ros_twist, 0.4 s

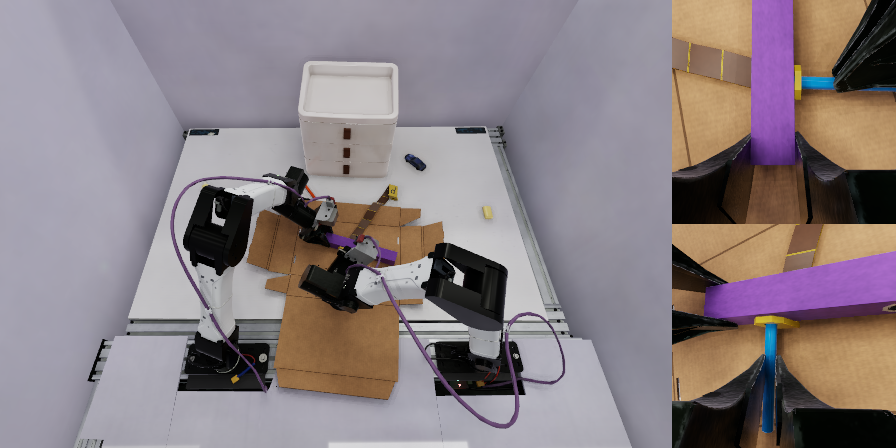R 252 24 33, 88 -9 -47, -31 -86 -41, 8. L 318 54 24, -29 -79 -54, -94 33 1, 30. Camera -117 27 853, 51 1 -86, 0 -100 -2

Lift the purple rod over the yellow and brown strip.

right_twist: {linear: {x: 0.009, y: -0.008, z: 0.000}, angular: {x: -0.01, y: -0.02, z: -0.02}}
right_gripper: {position: 0.022}
left_twist: {linear: {x: 0.000, y: 0.000, z: 0.000}, angular: {x: 0.00, y: 0.00, z: 0.00}}
left_gripper: {position: 0.000}
